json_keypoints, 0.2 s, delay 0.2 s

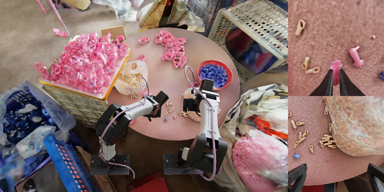R 261 -269 139, 25 -2 -97, -10 -99 -1, 89. L 274 -38 37, 23 -1 -97, -10 -100 -1, 9. Camera -101 -11 975, 47 2 -88, -1 -100 -2
{"right": {"points": [231.5, -266.5, 255.6, 266.5, -214.7, 139.7, 255.6, -322.9, 139.1]}, "left": {"points": [246.9, -36.0, 154.1, 272.7, -52.1, 37.1, 275.5, -23.2, 37.4]}}

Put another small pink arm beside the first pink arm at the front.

{"right": {"points": [231.5, -266.5, 255.6, 266.4, -214.3, 139.6, 255.5, -323.1, 139.0]}, "left": {"points": [238.4, -36.7, 127.5, 266.9, -51.0, 11.1, 268.5, -25.1, 11.2]}}
